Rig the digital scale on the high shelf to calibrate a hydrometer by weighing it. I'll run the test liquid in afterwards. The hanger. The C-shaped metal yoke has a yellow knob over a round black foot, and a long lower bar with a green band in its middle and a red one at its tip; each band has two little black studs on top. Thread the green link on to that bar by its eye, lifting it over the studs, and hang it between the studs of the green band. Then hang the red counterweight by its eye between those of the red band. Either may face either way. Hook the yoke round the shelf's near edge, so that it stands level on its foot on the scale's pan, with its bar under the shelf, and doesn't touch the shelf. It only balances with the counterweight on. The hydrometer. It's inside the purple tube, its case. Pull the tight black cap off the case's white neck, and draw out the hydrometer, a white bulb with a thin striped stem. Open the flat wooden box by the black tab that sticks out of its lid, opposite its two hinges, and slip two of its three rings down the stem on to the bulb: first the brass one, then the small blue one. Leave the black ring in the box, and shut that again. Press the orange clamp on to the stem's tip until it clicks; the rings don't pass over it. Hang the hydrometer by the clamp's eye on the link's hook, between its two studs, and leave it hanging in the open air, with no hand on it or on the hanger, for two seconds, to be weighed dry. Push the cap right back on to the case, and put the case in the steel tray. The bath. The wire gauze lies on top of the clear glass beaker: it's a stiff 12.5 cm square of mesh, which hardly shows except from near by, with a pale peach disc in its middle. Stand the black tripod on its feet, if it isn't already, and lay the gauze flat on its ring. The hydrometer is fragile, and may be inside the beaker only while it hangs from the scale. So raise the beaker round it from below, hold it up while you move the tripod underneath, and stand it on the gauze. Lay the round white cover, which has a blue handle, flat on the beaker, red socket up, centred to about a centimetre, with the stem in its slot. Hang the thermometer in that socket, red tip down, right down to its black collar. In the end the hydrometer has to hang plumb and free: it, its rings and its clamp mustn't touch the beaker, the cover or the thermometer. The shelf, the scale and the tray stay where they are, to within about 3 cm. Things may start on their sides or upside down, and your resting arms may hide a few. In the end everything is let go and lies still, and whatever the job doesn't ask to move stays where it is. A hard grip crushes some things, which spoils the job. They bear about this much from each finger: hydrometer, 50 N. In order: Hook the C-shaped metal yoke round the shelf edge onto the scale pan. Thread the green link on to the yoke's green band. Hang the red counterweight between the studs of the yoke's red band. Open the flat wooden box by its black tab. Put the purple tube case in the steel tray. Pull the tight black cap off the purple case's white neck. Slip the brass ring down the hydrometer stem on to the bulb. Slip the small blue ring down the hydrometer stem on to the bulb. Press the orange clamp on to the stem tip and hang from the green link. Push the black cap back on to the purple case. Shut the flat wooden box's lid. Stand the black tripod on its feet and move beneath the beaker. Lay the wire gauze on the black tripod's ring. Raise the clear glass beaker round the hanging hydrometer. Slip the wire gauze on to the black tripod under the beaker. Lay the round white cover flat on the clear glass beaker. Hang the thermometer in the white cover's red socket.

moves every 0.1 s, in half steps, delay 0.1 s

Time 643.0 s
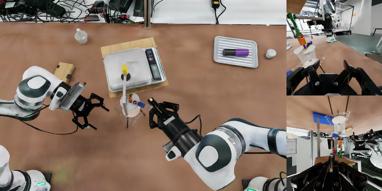C566 R509672322442517579419499441009e632586241 L463705312582535454451500413088e326615290

R464494486501488507491
R466494487501488507491
R466496487501488507491
R468496488501490507491
